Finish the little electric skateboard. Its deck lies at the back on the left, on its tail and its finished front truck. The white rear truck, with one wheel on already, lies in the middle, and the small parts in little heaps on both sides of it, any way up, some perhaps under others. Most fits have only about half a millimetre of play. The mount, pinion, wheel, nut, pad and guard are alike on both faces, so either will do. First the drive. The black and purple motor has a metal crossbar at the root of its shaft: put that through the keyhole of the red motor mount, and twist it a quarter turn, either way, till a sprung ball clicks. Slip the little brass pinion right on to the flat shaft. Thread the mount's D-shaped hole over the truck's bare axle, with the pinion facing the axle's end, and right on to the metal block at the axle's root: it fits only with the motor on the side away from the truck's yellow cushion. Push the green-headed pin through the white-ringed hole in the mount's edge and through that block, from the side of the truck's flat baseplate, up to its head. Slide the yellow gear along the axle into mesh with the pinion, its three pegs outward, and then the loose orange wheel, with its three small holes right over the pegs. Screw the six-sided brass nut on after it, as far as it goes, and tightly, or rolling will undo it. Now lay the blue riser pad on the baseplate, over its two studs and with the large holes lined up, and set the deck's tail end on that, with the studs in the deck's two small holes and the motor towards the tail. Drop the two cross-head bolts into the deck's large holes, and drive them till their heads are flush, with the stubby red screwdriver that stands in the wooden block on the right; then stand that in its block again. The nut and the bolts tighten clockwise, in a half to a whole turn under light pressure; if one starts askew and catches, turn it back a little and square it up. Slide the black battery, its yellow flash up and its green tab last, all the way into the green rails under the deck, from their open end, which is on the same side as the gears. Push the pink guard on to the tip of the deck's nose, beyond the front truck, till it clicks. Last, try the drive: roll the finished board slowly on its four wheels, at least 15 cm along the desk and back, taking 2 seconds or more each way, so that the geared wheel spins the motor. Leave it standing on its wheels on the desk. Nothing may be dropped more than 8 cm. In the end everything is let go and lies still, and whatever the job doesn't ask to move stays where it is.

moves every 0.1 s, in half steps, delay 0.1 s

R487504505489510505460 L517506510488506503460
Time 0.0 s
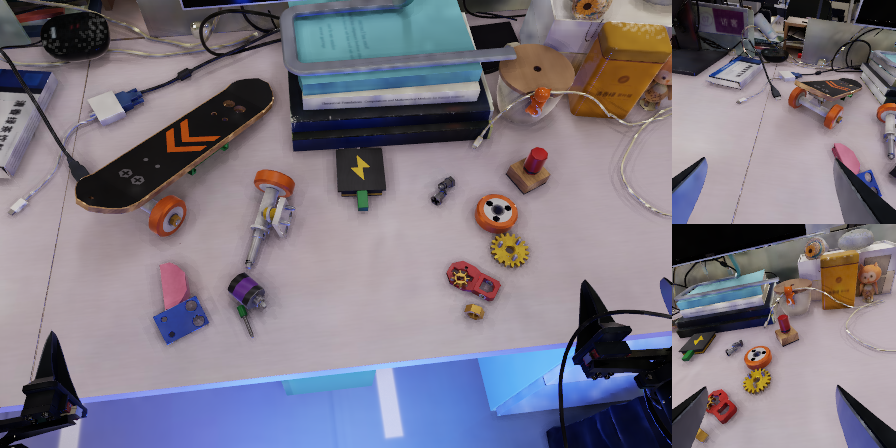C561 R575623301488521597598518508087 L424621286487520597598491515088

R477508510477522510460 L534512518473510505460
R480500514477534512463 L542504522471512507470
R486492517480540514482 L538500524471512509489
R484494516480538516493 L538504524471512507500
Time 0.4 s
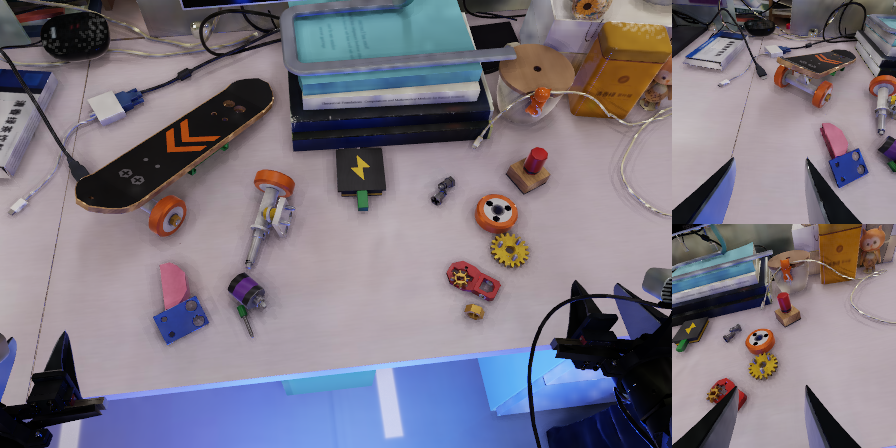C561 R568627303498539592598521493038 L432624289494539592600497508045

R480496516478538518500 L540508522469512507500
R478502514476536516500 L540512522467512507500
R481508510474536515500 L540512522467512507500
R481508508474536513500 L540512520467512507500
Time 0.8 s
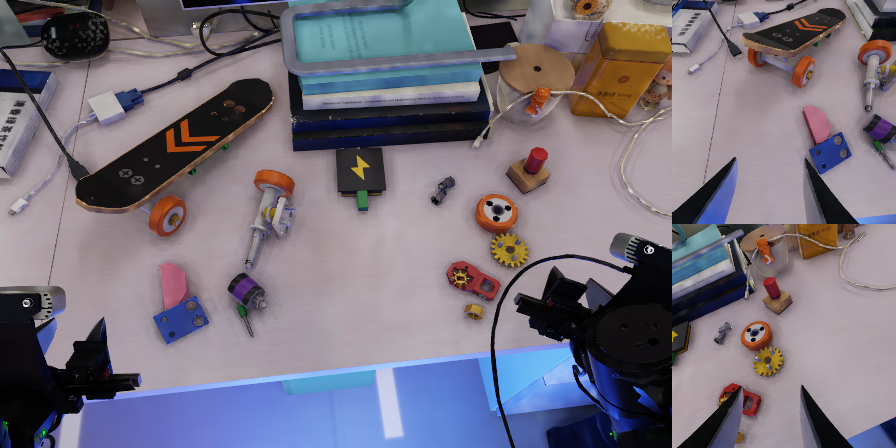C561 R562628305511555583592526470038 L440627294500558581600503499045

R479508508472536513500 L540512518467512507500
R479510508473536511500 L540514518465512506500
R479510506473534511500 L540516518465512506500
R477512504472532513500 L525510509479540532500
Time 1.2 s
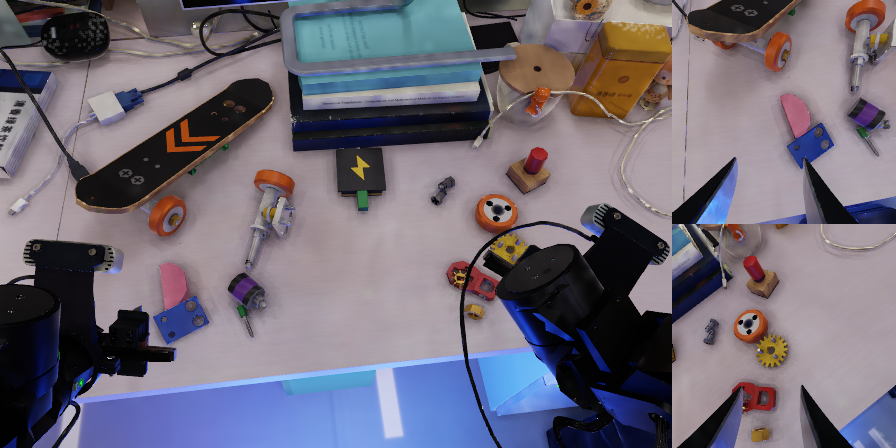C561 R556629308522570568581525447038 L447629298502575566599506490045

R476512503470532513500 L510504499492568557500
R476512503471532511500 L502500496500586572500
R477512504469532511500 L502500498502592575500
R478512502469532511500 L500498500504592577500
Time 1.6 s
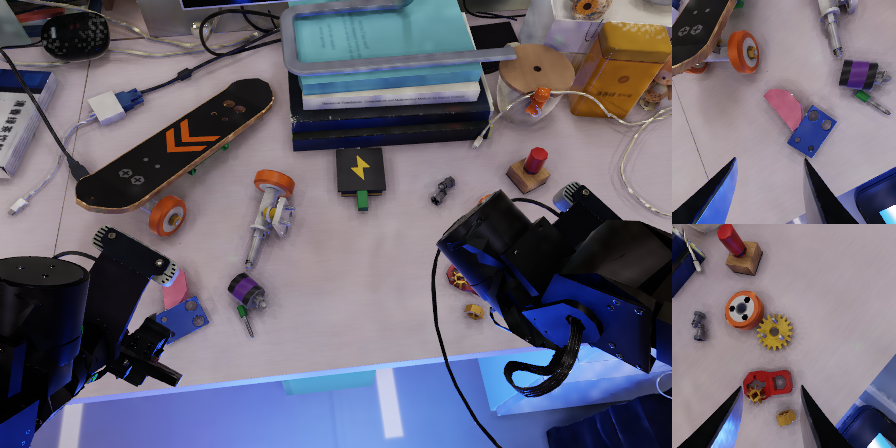C561 R549632310526583549568520429038 L448630298503578563575539447045

R478510502469532511500 L502498500504592577500
R476510499469532509500 L502500498504594577500
R476510499469532509500 L500500498504594577500
R478510500469530509500 L500500500504592577500
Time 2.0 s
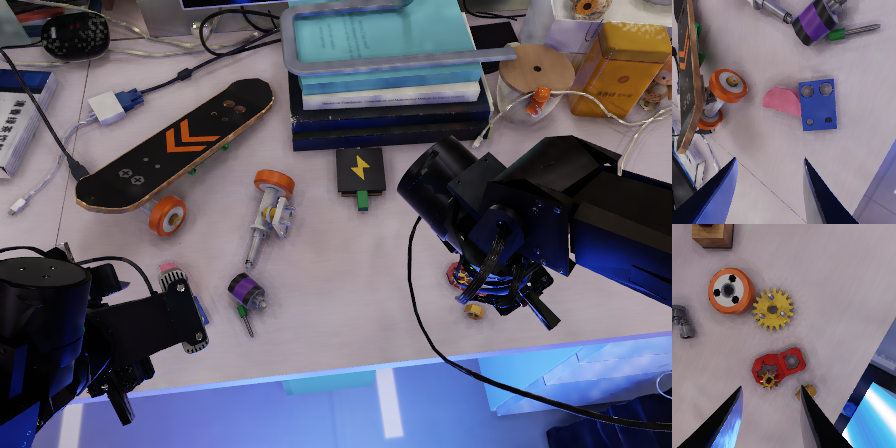C561 R543634312526593526551510415038 L448629298503578562510562422045

R478508500469530511500 L500498500504592577500
R482520498471528509500 L517504508489566551500
R486530497471526507500 L537510516473540527500
R494520495482516502500 L546514519465524510500
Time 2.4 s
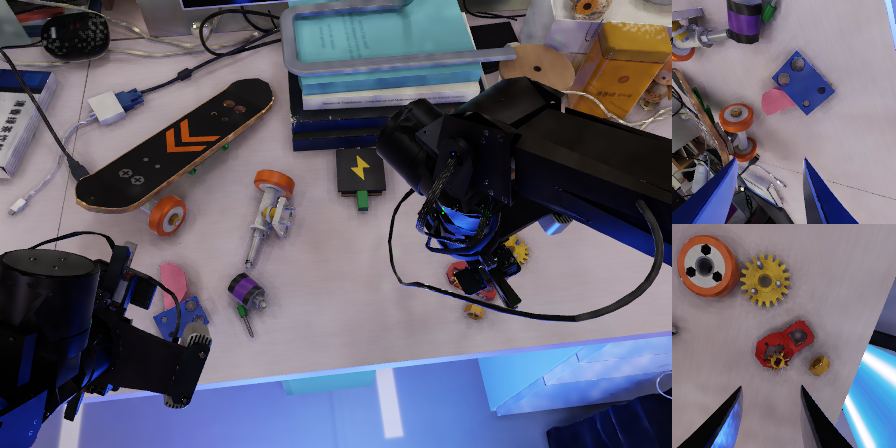C561 R537638314522597505536497407038 L450630301502583556457551426045

R503504494492508499500 L547518513463518506500
R507494493 L545518511461516506500
R507496495 L545516511461516506500
R507496495 L543516509461516506500
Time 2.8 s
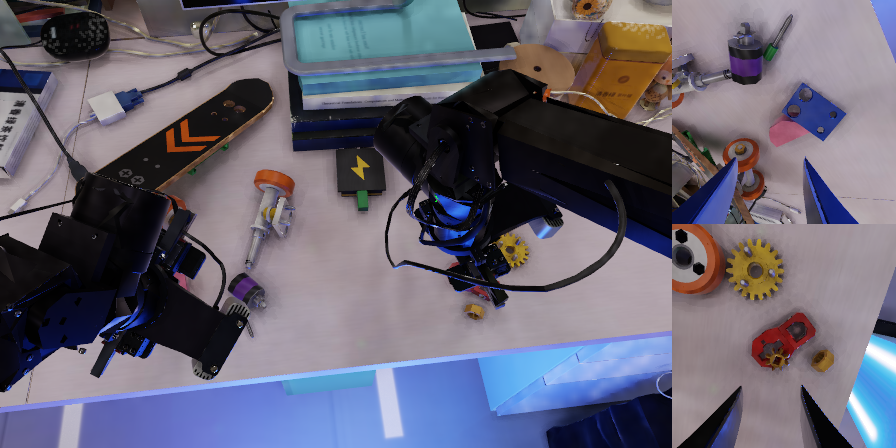C561 R537639314521598502533495406038 L459632306503593536448532421045

R507496495 L544516507459518506500
R504496496 L542516504461516506500
R504496498 L536514500465514504500
L529510495470512503500
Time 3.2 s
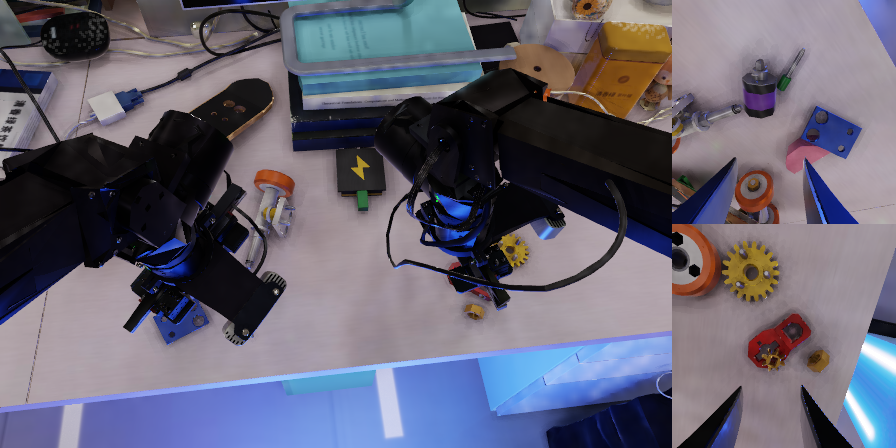C561 R537639313522598501532493406038 L466635310501599515440513421045

L519510494477508504500
L515512492482506502500
L513512491486506501500
L511510493486506501500
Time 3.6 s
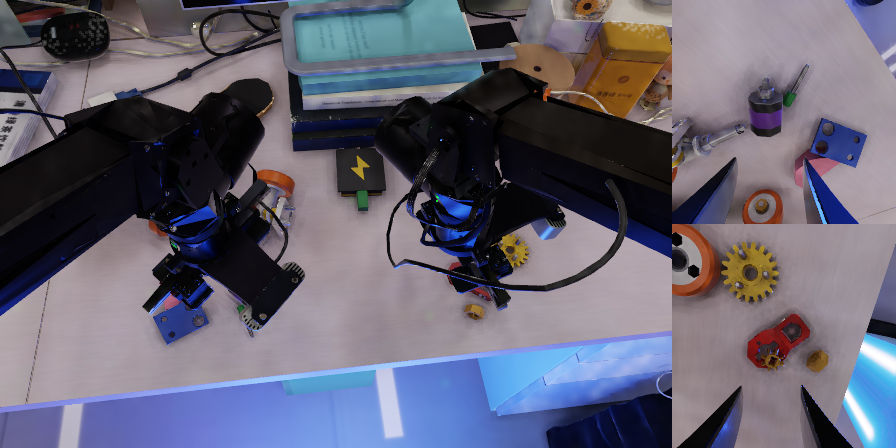C561 R537638313522598500532493406038 L469637311500600505437504423045

L511510493488506501500
L513510491488504501500
L511508491488504499500
L507504491490502499500
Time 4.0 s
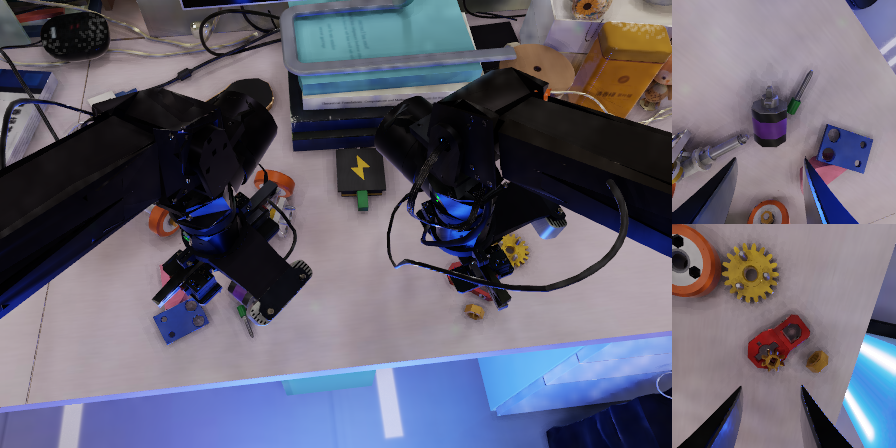C561 R538638313522598501532493406038 L471639312499600500435499424045

L503500488494502499500
L501498488
L501498490
L501498490
L501498490
L503498490
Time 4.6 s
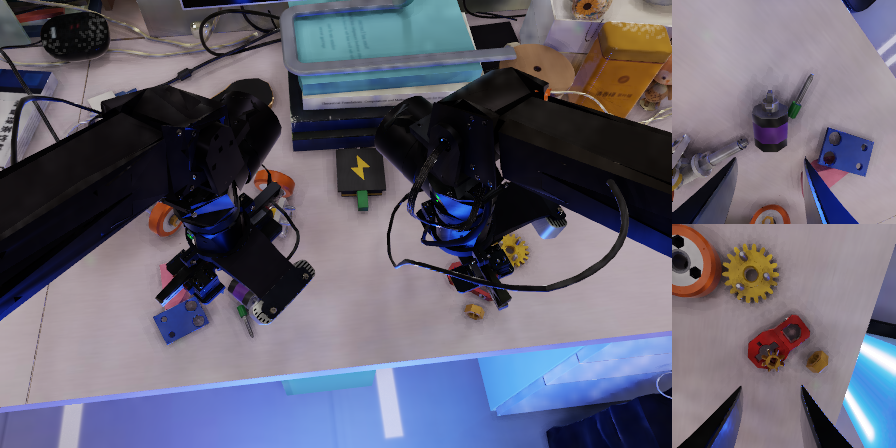C561 R538638313522598501532494406038 L471639311499600498435498424045

L503498494
L500498496
hold
hold
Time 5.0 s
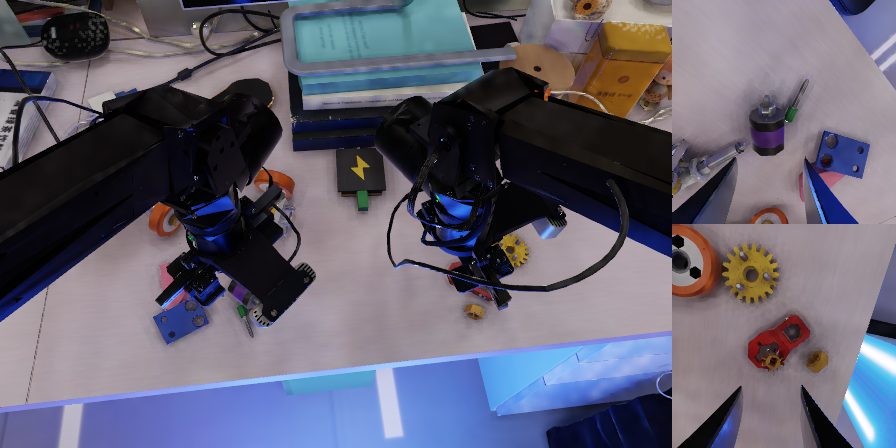C561 R538638313522598501532494406038 L472639310499600497434497425045

hold
hold
R500502502489496505500 L502520504500500498500
R501502506481494508500 L501534506502502496500
R500504504479494510500 L503538510
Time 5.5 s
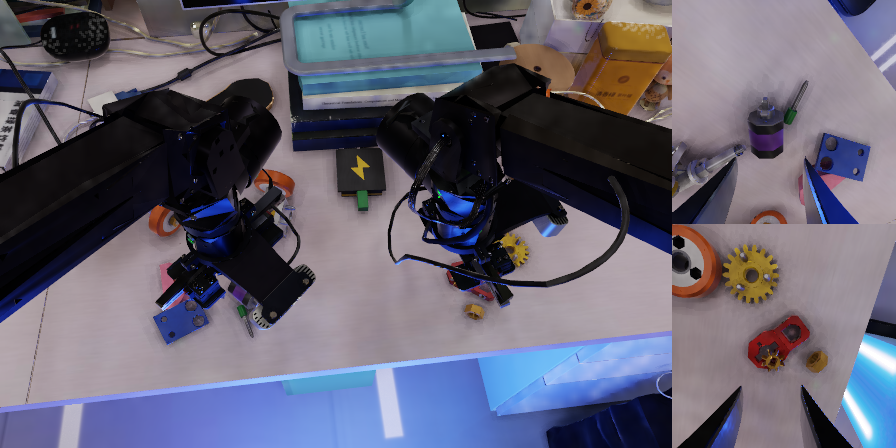C561 R538638314520598497533490406038 L471642310500600497434498425045

R496504498481472508500 L503534510
R492502495483454506500 L503530506
R492504497487450507500 L502526504
R494504497489454507500 L502524504
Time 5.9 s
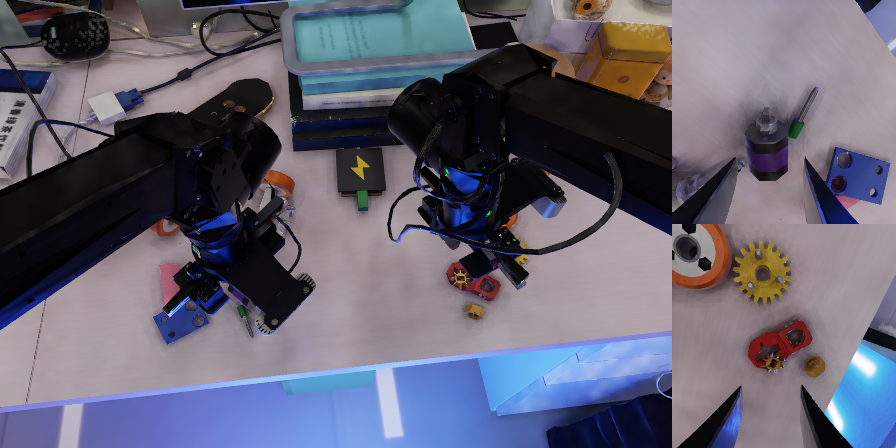C561 R539638314519598492552483416038 L472647311501600498434499425045

R494504497489460505500 L502520504
R494504497485434506500 L502518502
R494504497481408510500 L500514502
R494504499479390510500 L500512502
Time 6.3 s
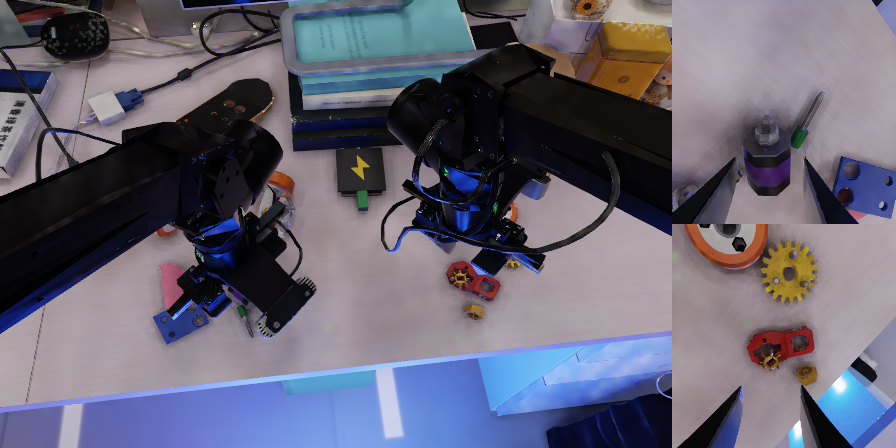C561 R539638314519598492580480443038 L472649311501600499434500425045

R494504499479386512500 L500508502
R494504499477384512500 L500506502500500498460
R494504499477384512500 L500506502500500498460
R494504503474420515500 L502504502500500500471
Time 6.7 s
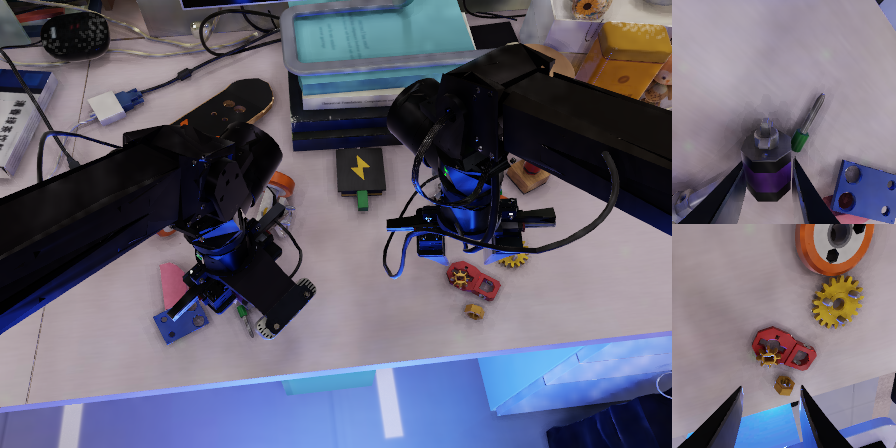C561 R540638314519598492598482511038 L472650311502600498434500425029

R495504506468458517500 L500504502500500500472
R496504504477484512500 L500504502500500500472
R496504496487494507500 L500504502500500500472
R491502493495496506500
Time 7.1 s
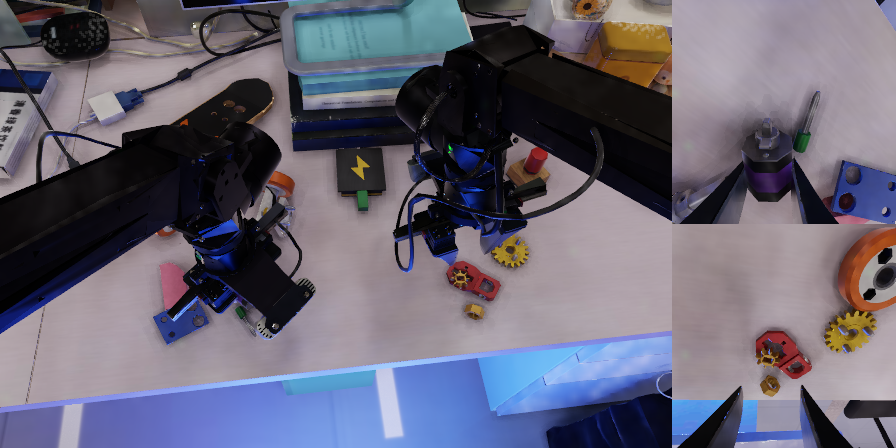C561 R540638315516597483595490530038 L472650311502600498434500425029

R490502497
R490502497
R490502497
R492502497
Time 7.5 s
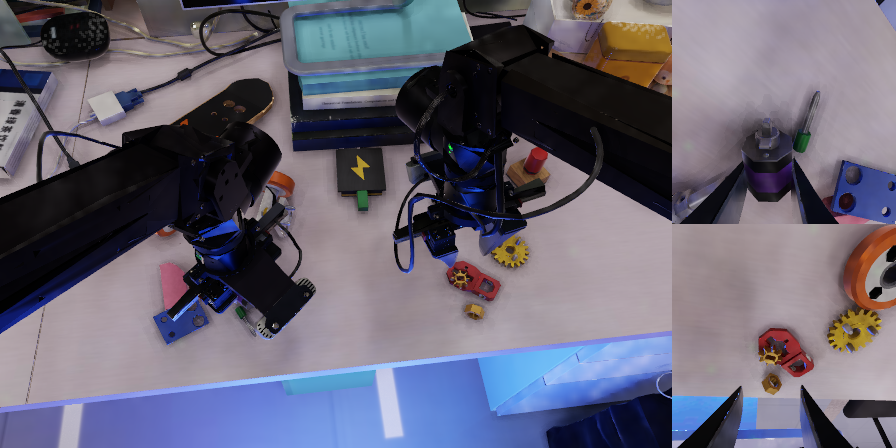C561 R540638314515597482595491531038 L472650311502600498434500425029

R496502500
hold
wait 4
R505518494512498503494
R507532493521496506494
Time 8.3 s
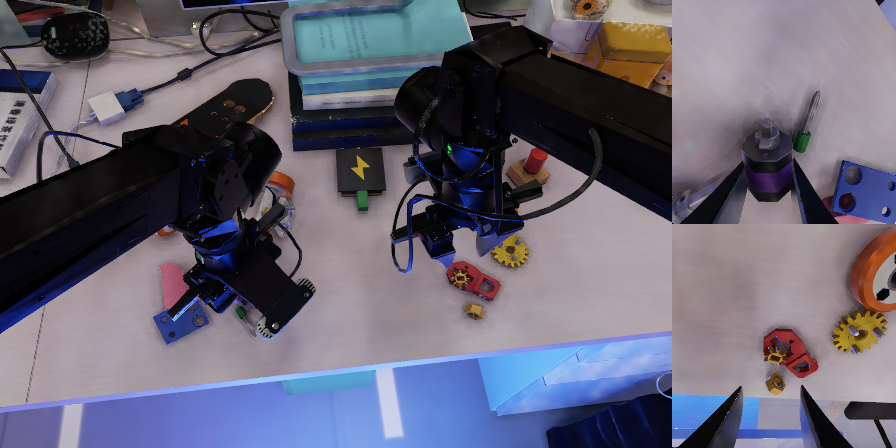C561 R540640313513598483595492531035 L472650311502600498434500425029

R504528498525494507500
R501522510521496506500
R501518510512498503500
R501514508508500501500
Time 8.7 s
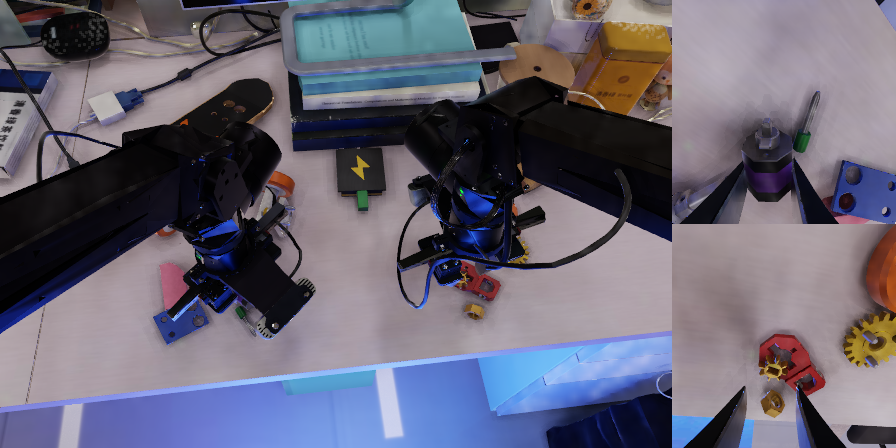C561 R540645312510599493594493533032 L472650311502600498434500425029

R503512506
R503512506
R503510506
R504508504
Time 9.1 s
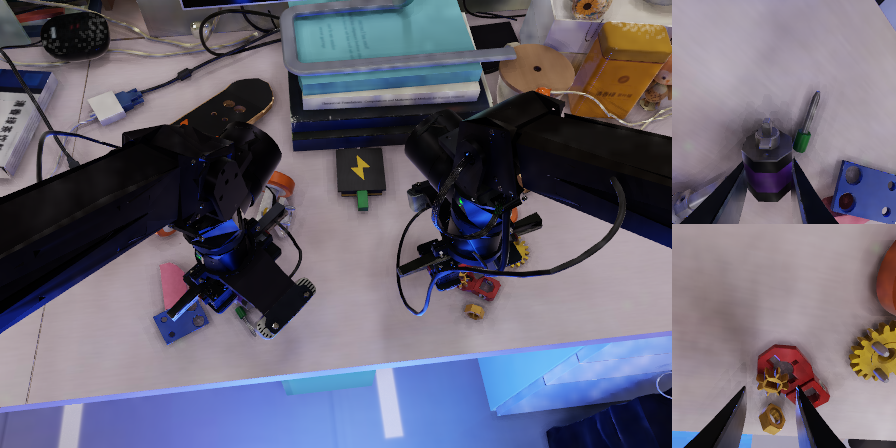C561 R541648312510599495594493533032 L472650311502600498434500425029

R504506504
R504506504
R504504504
R504502504
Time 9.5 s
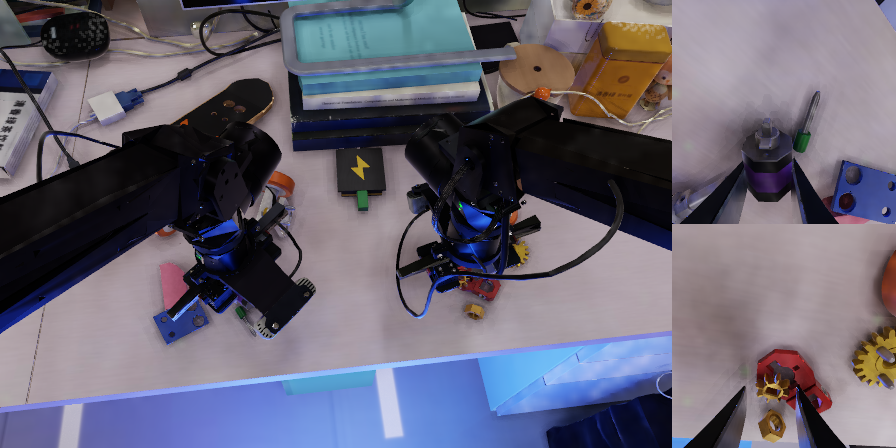C561 R541649312509599495594493533032 L472650311502600498434500425029

R504500504502500498468
R504500504502500498468
R504500504502500498479
R502500502500500500479
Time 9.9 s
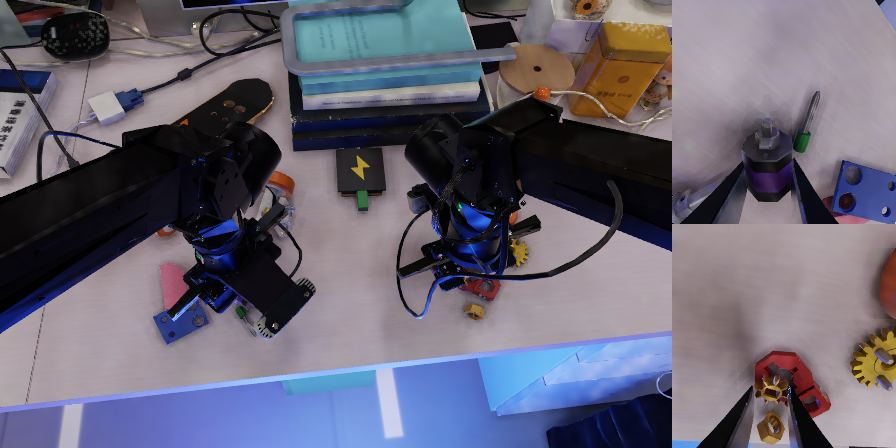C561 R541649312510599496594492533022 L472650311502600498434500425029

R502500500500500500479
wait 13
R487484511502500502490
R475466524502500504490
R462474534503500506490
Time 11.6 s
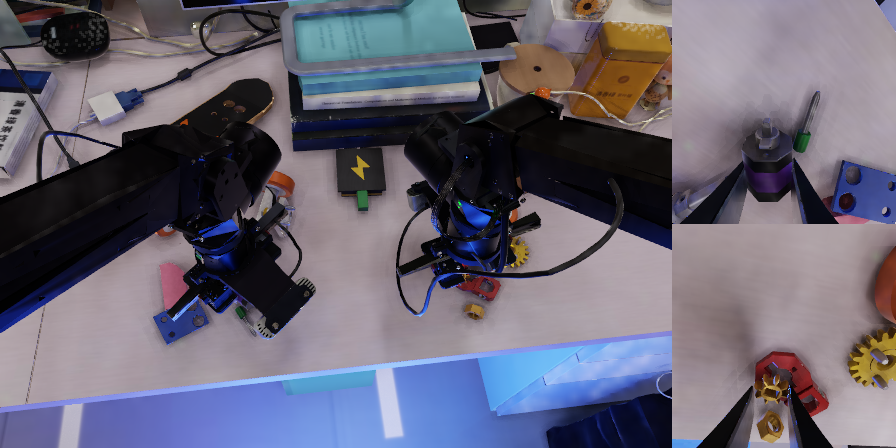C561 R539646315509600497594493533022 L472650311502600498434500425029

R460492532501500506490
R463504526499500506490
R467500523
R479500512500500504490
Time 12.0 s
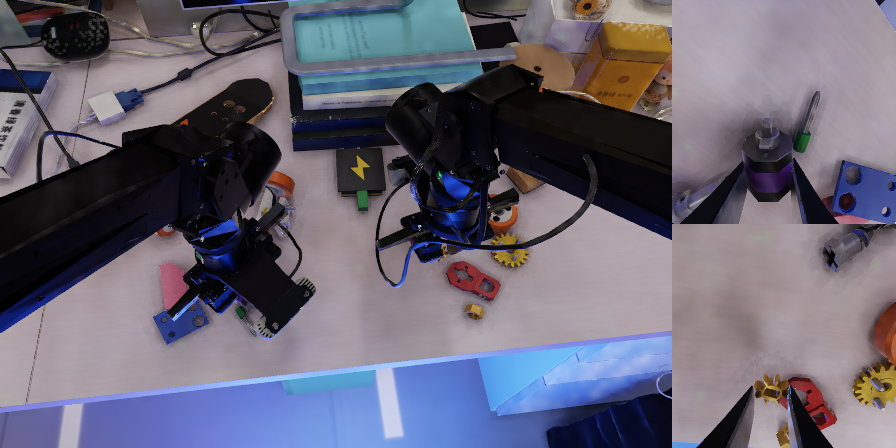C561 R533646321505600498594495533022 L472650311502600498434500425029

R485506506
R487512507
R487514509502500502490
R485512508
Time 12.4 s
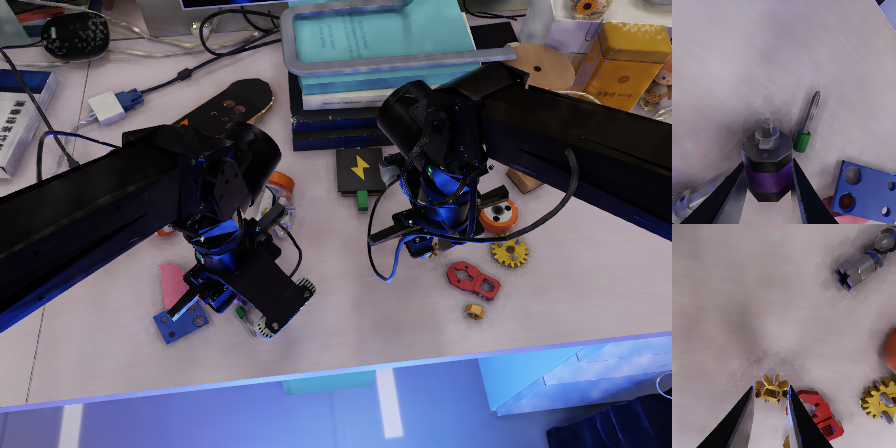C561 R532648322505600498594496534022 L472650311502600498434500425029

R485512508
R487514507502502504490
R487512509
R489506507
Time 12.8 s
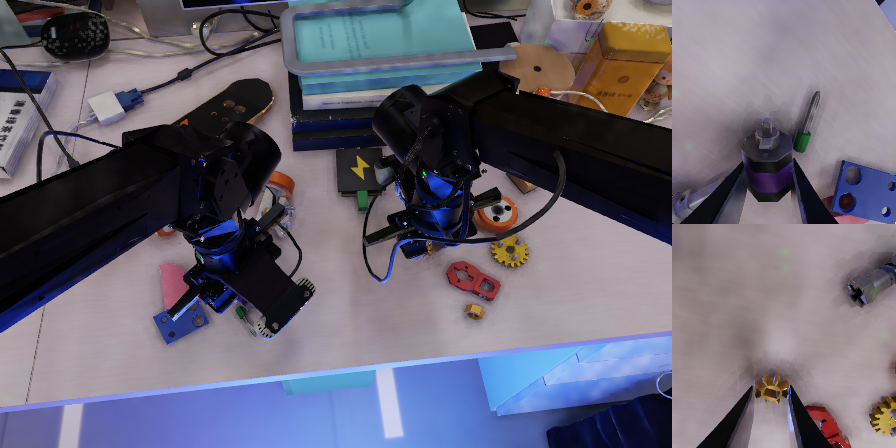C561 R530650323503600499594497534022 L472650311502600498434500425029

R494502503
R494500501
R494498501
R494498501
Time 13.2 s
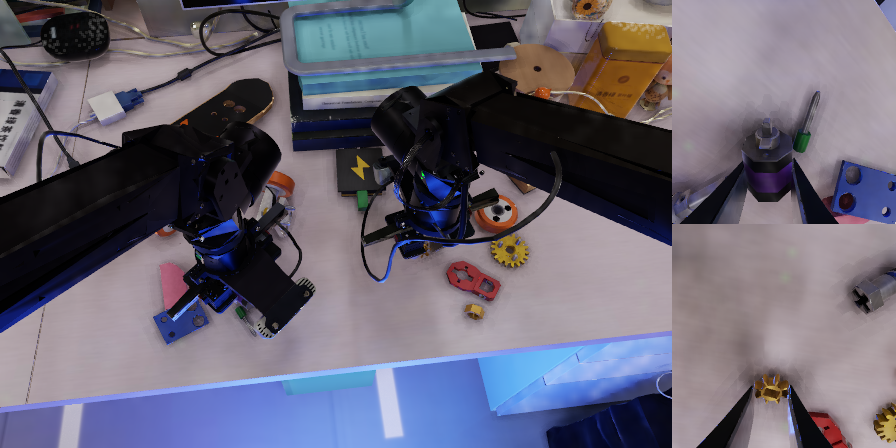C561 R530650323503600499594497533022 L472650311502600498434500425029

R496500502
R496500502
hold
hold
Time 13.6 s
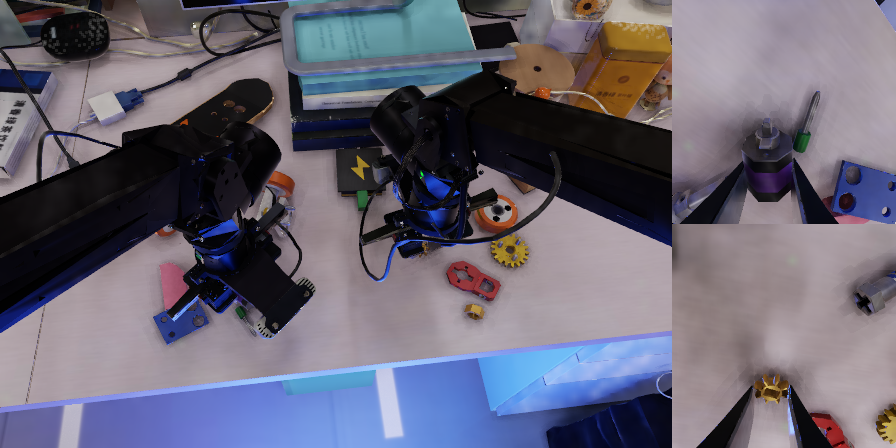C561 R529650323503600499594498533022 L472650311502600498434500425029

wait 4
R500500500500498500514
R500500500500500500509
R500500500500500500507
hold
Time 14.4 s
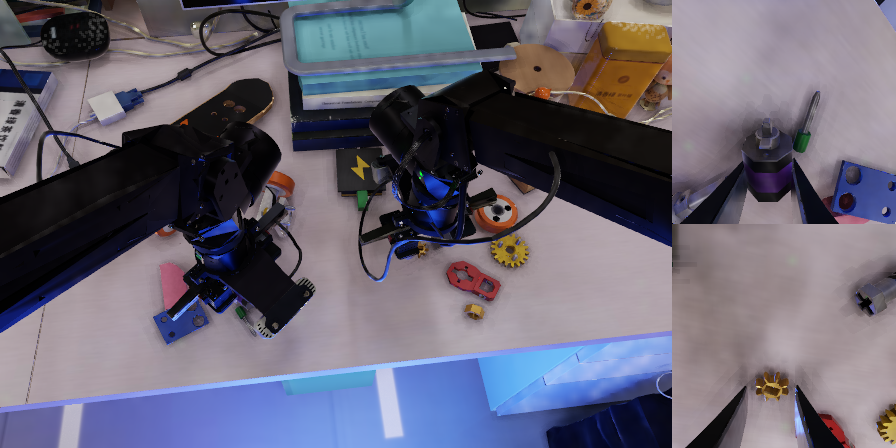C561 R529650323503600499594498533031 L472650311502600498434500425029

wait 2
R506474497502494500506
R513448491504488502506
R528450483509476507500
R539472474511468509500
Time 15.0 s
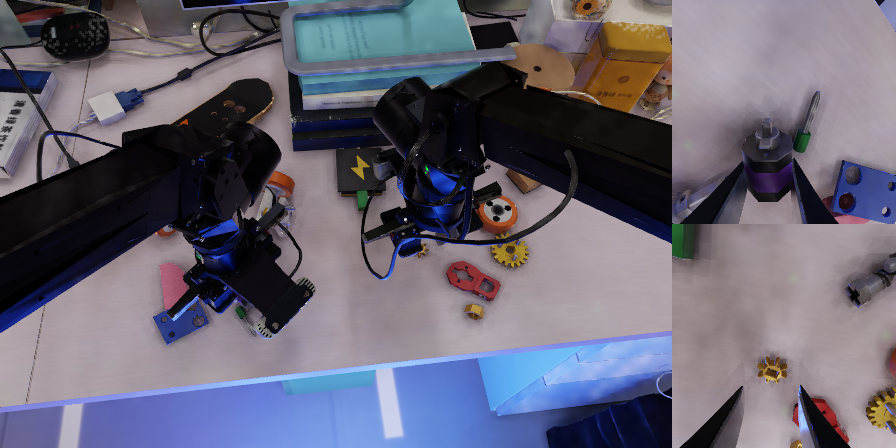C561 R531644321500600502592499539036 L472650311502600498434500425029

R543490474513464509500
R540490480515462512500
R536488482517460514500
R536488480517460512500
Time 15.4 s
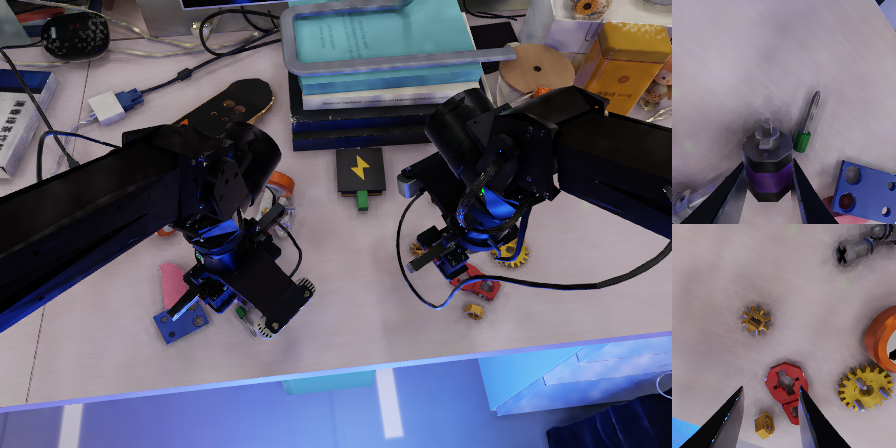C561 R540643316493599509581501559036 L472650311502600498434500425029

R521492488511474507500
R517492490509478507500
R520496486509476509500
R524492484509476509500
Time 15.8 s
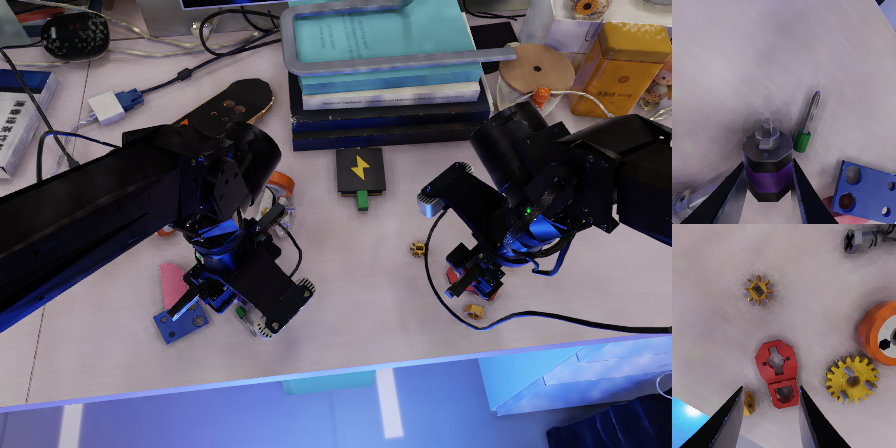C561 R545641313486598513571500571036 L472650311502600498434500425029

R513494493508484505500
R511496495506486505500
R511498493506486505500
R513496491506486505500
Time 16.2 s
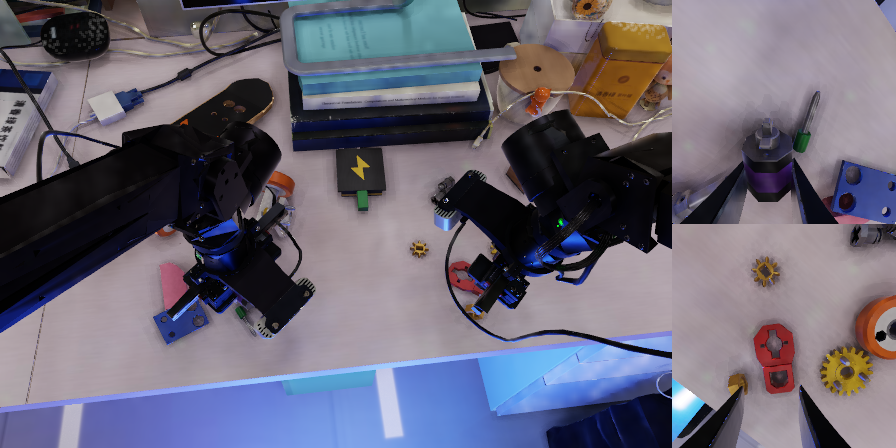C561 R548641311482597515564499577036 L472650311502600498434500425029

R511496493506488505500
R511496493505488507500
R511496491506488505500
R507496495504490504500
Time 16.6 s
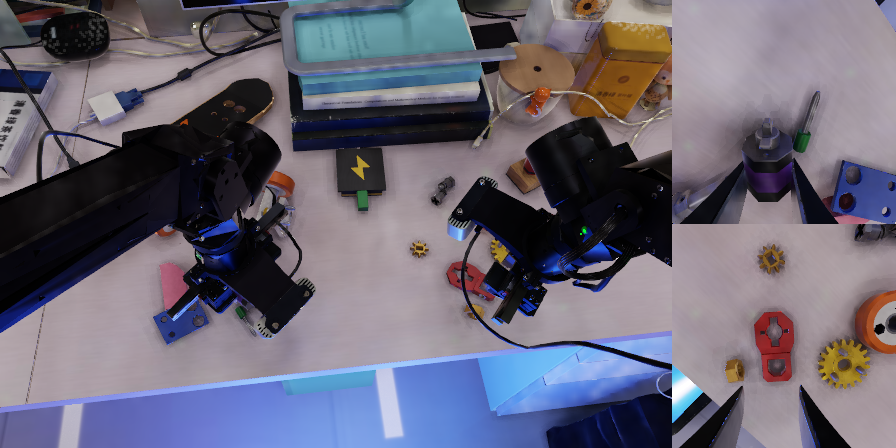C561 R550640310479596517559498581036 L472650311502600498434500425029

R502498498502494502500
hold
hold
hold
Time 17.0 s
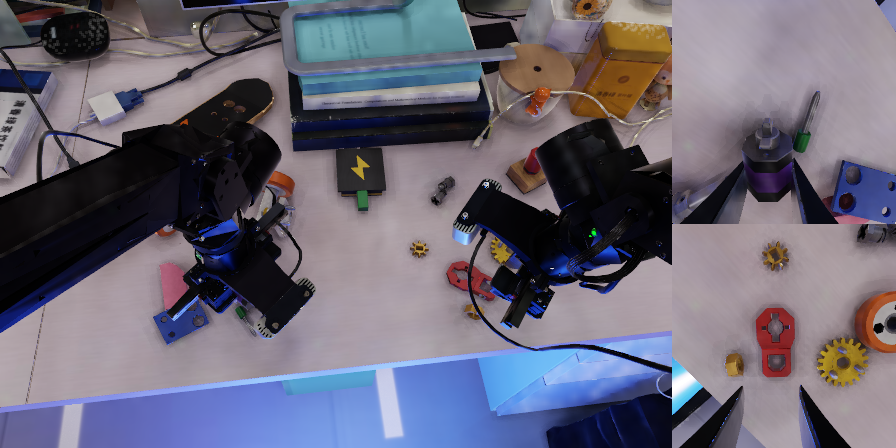C561 R550640310478596517556498583036 L472650311502600498434500425029

hold
hold
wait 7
R495518508500498500506
R493532511500498500506
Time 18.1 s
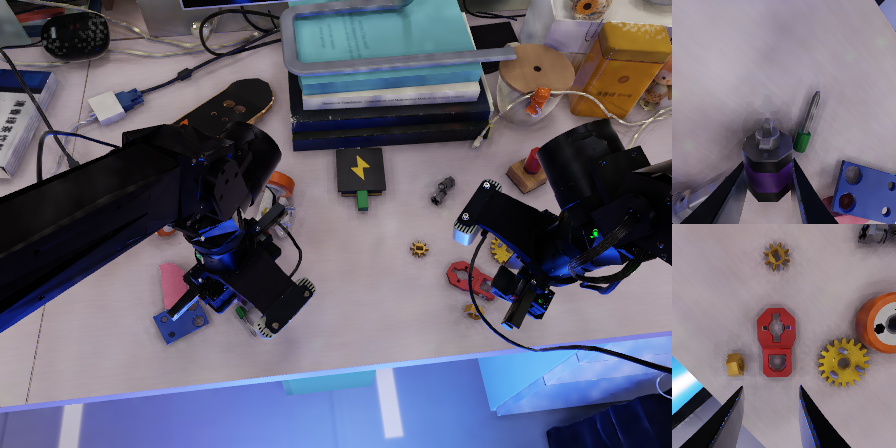C561 R550641310477596517556498583038 L472650311502600498434500425029

R493536511
R493530509
R493524509500498500500
R493520505
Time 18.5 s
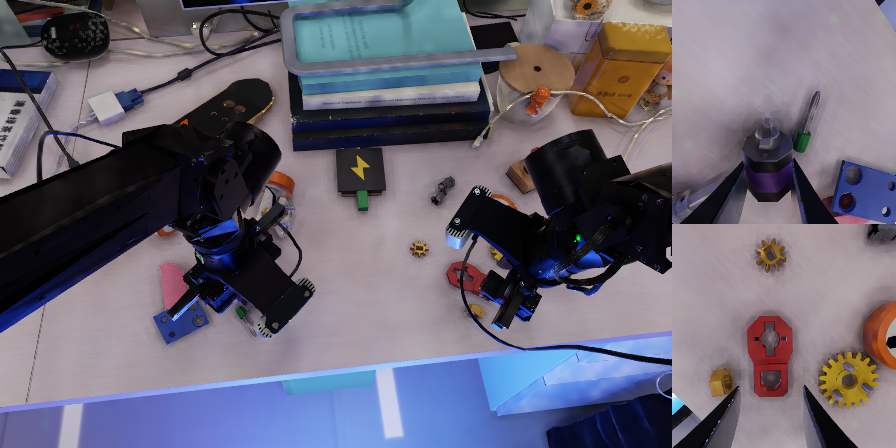C561 R549647312477596517556498583041 L472650311502600498434500425029

R494518503
R494516501
R496516502
R496516500
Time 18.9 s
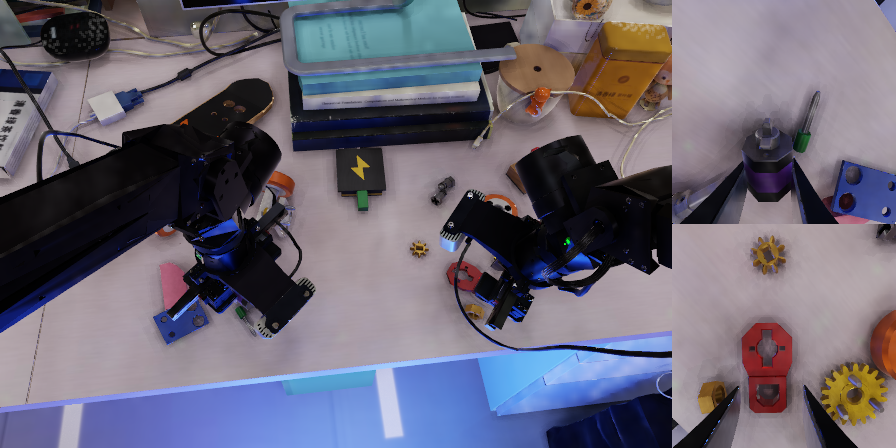C561 R549649312477596517555498583041 L472650311502600498434500425029

R496516500
R498512500
R498506500
R498504500498500500460
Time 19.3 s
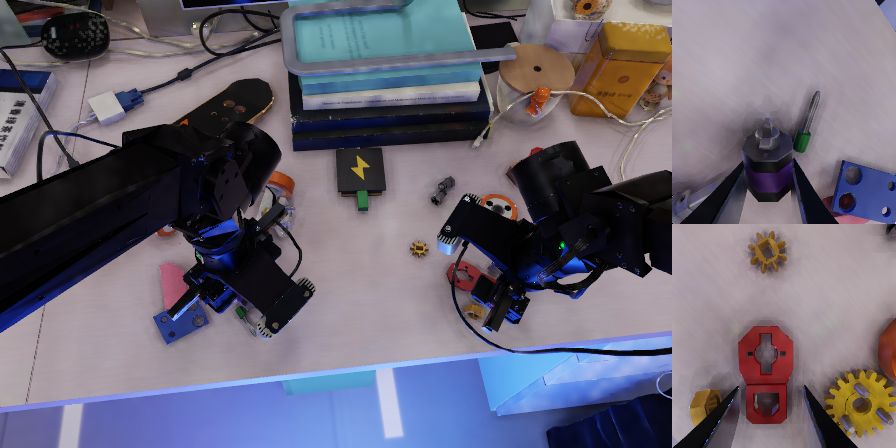C561 R548651313477596517555498584041 L472650311502600498434500425029

R500504498498500500460
R500502500498500500473
R502502500500502498474
R502502500500500498474
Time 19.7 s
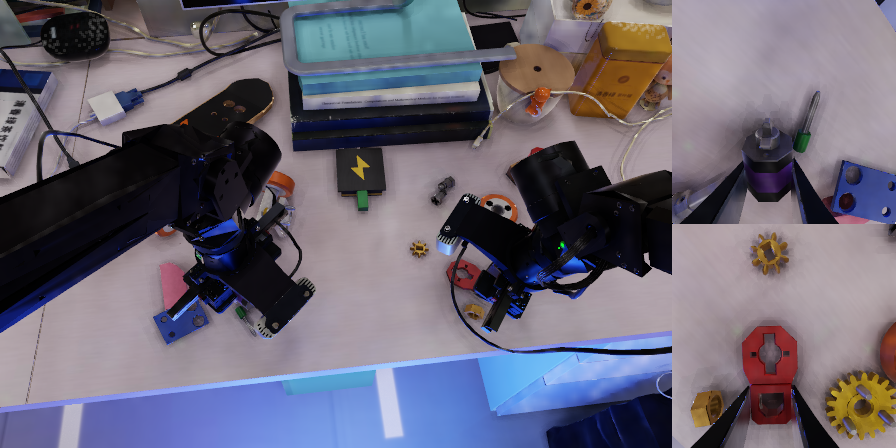C561 R548651312477596517555499584027 L472650311502600498434500425029

R502502500500500498474
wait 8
R494466497502498502490 L506470501500498496490
R490432495503494506490 L512438501499496492490
R473426491510484519490 L527438493496488479490
R459444486515476528490 L536454484493482471490
R452458481515472530490 L542470480490480465490
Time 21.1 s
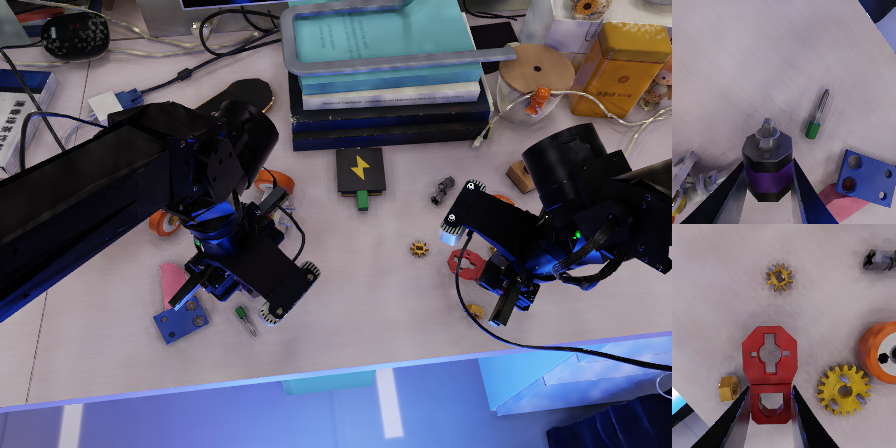C561 R545642311470593520549497587027 L476643312512599498438506422029

R449456485519470532490 L546472483490480463490
R449452489521470532490 L548468485492478463490
R449452487519470532490 L550466487492478463490
R447450486519470534490 L548466487492478463490
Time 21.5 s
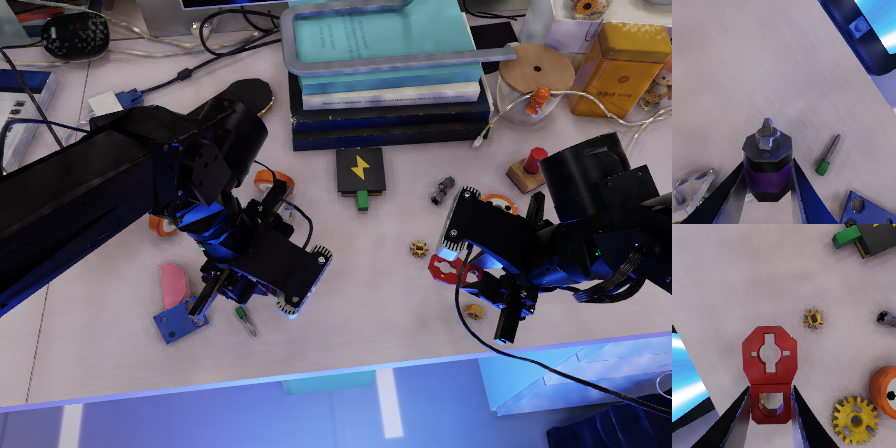C561 R538635309452584523534495594027 L484641310533594495450513414029

R447450484521470534490 L548466487492478461490
R447450484521470534490 L550466487492478461490
R449448485521470534490 L551464489492480461490
R449448485521468534490 L551464489492480461490
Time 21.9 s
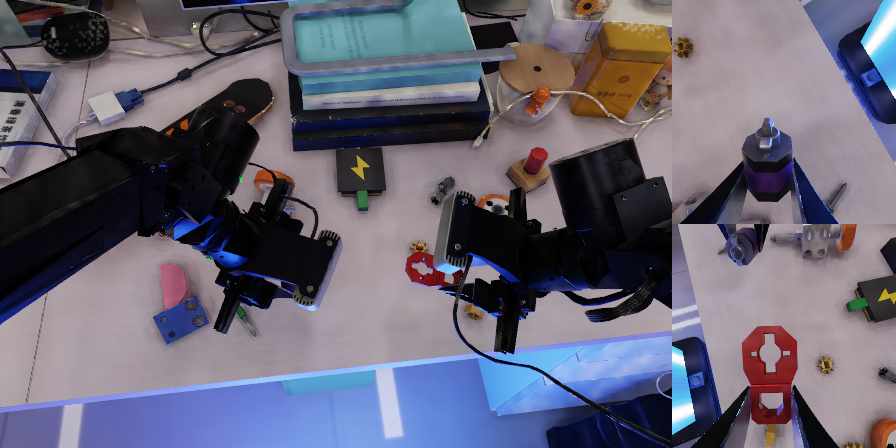C561 R530629306434572522520489597027 L492638308553585497466518408029

R452448483521468532490 L551462489494480461490
R467460488516478524490 L535468492495486473490
R467478492512484517490 L531468495497488476490
R464492496508488515490 L529470493497490476490
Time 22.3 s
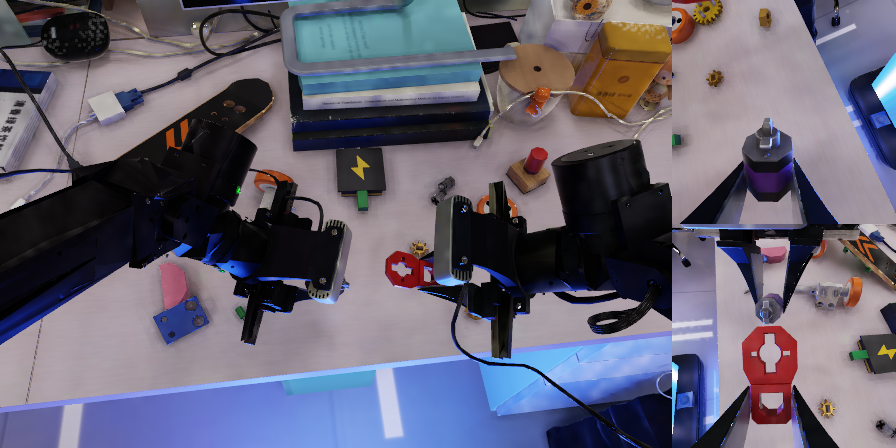C561 R523625305423561519509482598027 L498636307566575501479520404029

R464496498506488515490 L531470493497490476490
R472492499507490513490 L527470495496492479490
R482488498505494511490 L525472495496494481490
R490486497501496508490 L523472492498494482490
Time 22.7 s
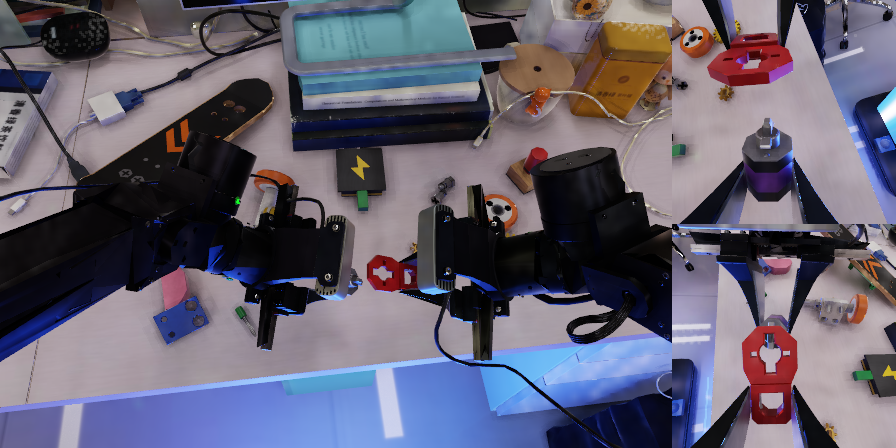C561 R519626305420557517506478597027 L502635307574568504487520403029

R494486497499496506490 L523472492498494482490
R494486495499496506490 L523472494498494482490
R494486495499496506490 L523472494498494484490
R494486495501496506490 L519474494497496486490
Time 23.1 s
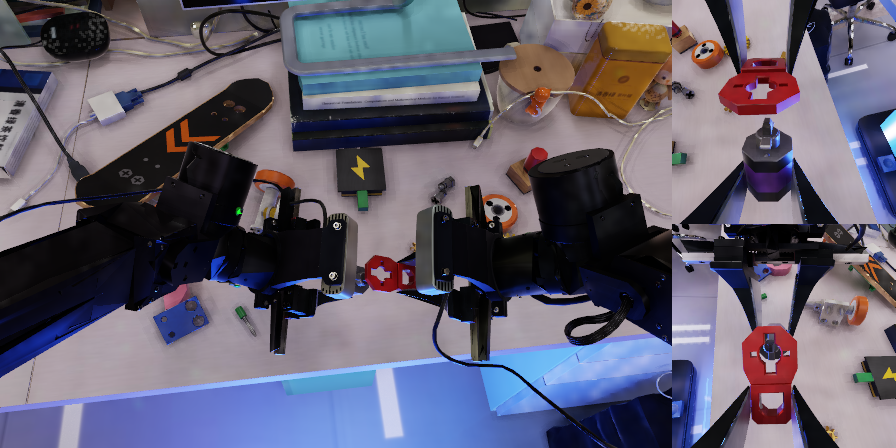C561 R519626304419557516505479598027 L505634306578562507493519402029

R496488498501498506490 L513474495499498490490
R498490502 L509478495499500492490
R500494500 L507478495501502494490
R500498500 L507480495
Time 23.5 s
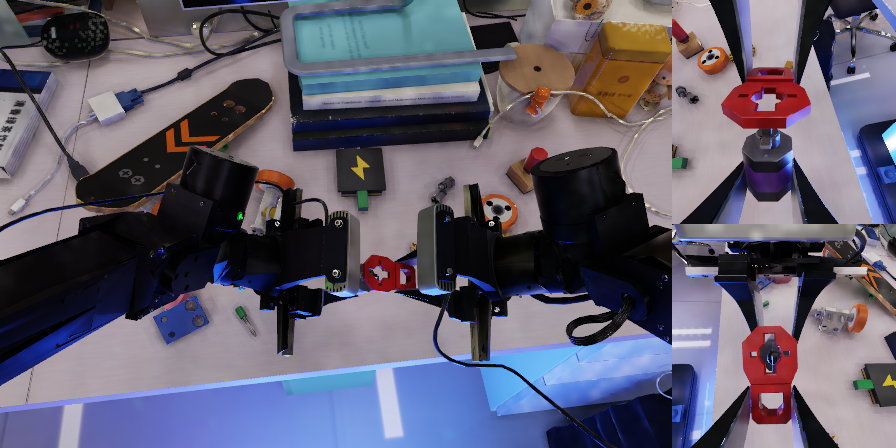C561 R518625304418555516505479598027 L506633306580560508496519402029

L505482494
L505482494
L505486494
L502492496
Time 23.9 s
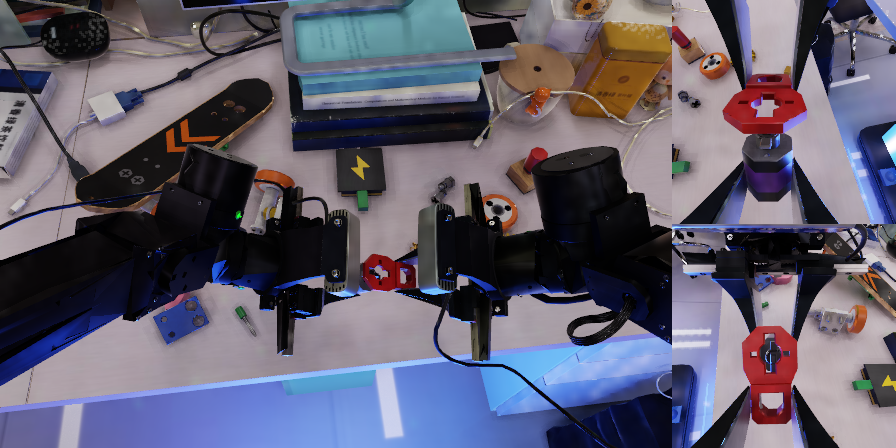C561 R518624304418554516505479598027 L507631306581558508495520402029

L500496498
hold
hold
hold
